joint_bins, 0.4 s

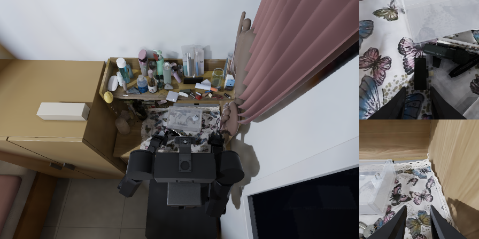R joints 24 -3 -3 -129 3 -2 36, 317 -221 137, 92 -10 -37, -10 -99 0, 30. L joints -9 -20 -24 112 15 7 -55, 330 141 14, 60 -24 -76, -36 -93 1, 32. Camera -193 27 1303, 46 0 -89, 2 -100 1

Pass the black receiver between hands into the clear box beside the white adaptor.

128 128 128 128 128 128 128 76 128 130 127 126 126 128 128 82
